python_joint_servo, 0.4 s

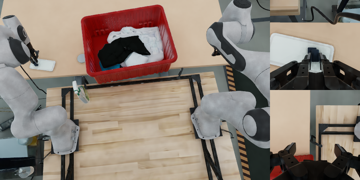R joints -1 -40 0 -153 -1 112 46, 330 -471 302, -1 -1 -100, -100 3 1, 85. L joints 14 34 7 -105 5 117 154, 503 678 44, -40 0 -92, 2 100 0, 17. Camera -183 5 1217, 32 -2 -95, -10 -100 -1
right.servo_j([-0.019, -0.704, -0.007, -2.665, -0.016, 1.948, 0.795])
right.gripper.move(0.085)
left.servo_j([0.242, 0.601, 0.120, -1.828, 0.081, 2.043, 2.681])
left.gripper.move(0.017)

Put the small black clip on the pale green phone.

left.servo_j([0.264, 0.606, 0.090, -1.829, 0.092, 2.069, 2.654])
left.gripper.move(0.000)
